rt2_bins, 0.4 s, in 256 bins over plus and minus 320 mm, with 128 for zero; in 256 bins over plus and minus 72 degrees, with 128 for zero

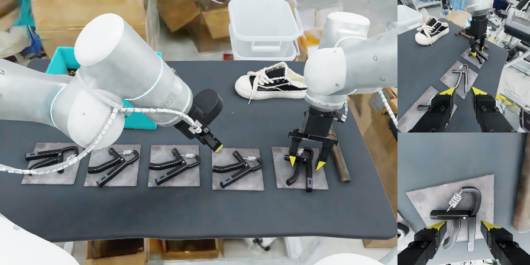R 694 -350 28, -37 9 -92, -23 -97 0, 66. L 653 -67 177, 15 -49 -86, -83 -53 15, 31. Camera 141 -4 849, 63 -3 -77, -2 -100 2

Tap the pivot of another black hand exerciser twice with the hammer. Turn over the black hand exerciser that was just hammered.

0 128 128 145 128 128 128 130 127 140 142 138 121 126 161
